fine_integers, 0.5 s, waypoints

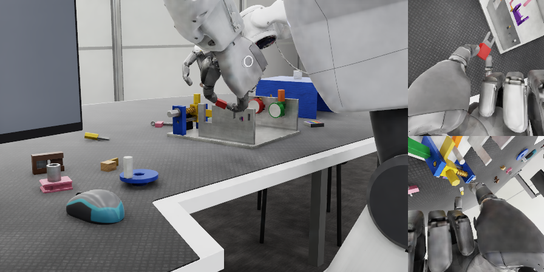R 488 3 131, -5 50 -87, -100 -9 0, 30, tips -52 -77 196, -49 -115 196, -28 -79 94, -8 -80 88, 11 -86 81. L 269 158 117, 71 -44 -55, -68 -63 -38, 18, tips -47 85 188, -47 115 190, -26 85 90, -5 87 85, 13 92 75. Camera -397 926 251, 67 -72 -20, -73 -68 0
48768,269,13126,-20248,18442,5421,2966,-5204,-7715,19606,-4911,-11451,19589,-2813,-7878,9425,-754,-8029,8833,1133,-8634,8094,26881,15820,11653,23854,-13350,14690,1816,-4711,8509,18831,-4680,11455,19016,-2647,8460,9034,-496,8710,8465,1267,9230,7514

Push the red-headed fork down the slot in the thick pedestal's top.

48753,291,13107,-20240,18459,5422,3099,-5197,-7739,19600,-4886,-11378,19568,-2806,-7866,9438,-754,-8029,8833,1133,-8634,8094,31369,14741,14129,18570,-19496,17638,67,-4711,8508,18832,-4695,11492,19027,-2647,8460,9035,-496,8710,8466,1267,9230,7514
